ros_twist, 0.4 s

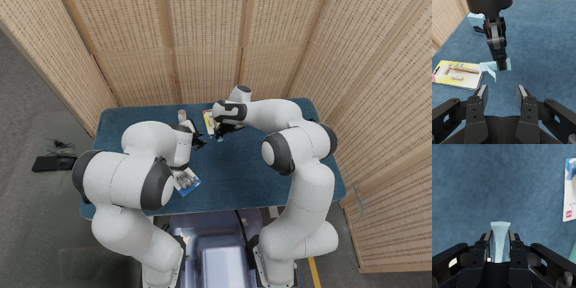R 559 -17 114, -14 29 -95, -51 79 32, 21. L 500 77 181, 39 -59 -71, -90 -41 -16, 40. Camera -109 41 1140, 51 -3 -86, -1 -100 3

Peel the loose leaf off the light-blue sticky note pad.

right_twist: {linear: {x: 0.001, y: -0.001, z: 0.000}, angular: {x: 0.01, y: 0.00, z: 0.00}}
right_gripper: {position: 0.000}
left_twist: {linear: {x: -0.001, y: 0.001, z: 0.002}, angular: {x: 0.00, y: 0.00, z: 0.00}}
left_gripper: {position: 0.040}
